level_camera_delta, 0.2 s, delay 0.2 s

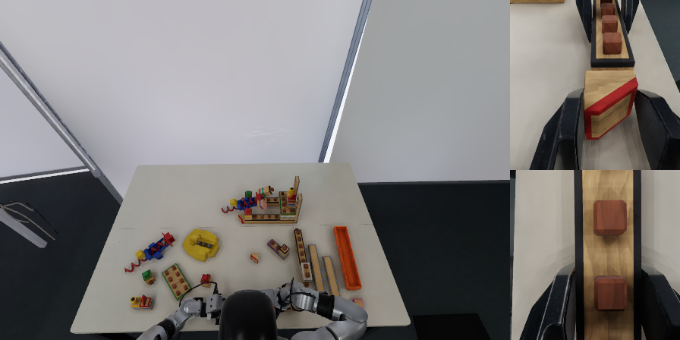R 42 999 239, -51 86 -4, -7 1 100, 31. L -61 993 234, 97 24 8, 8 1 -100, 31. Camera 1015, 0 74 67, 100 0 0

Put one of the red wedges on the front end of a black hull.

R498503497498500500488 L502503495498501500488
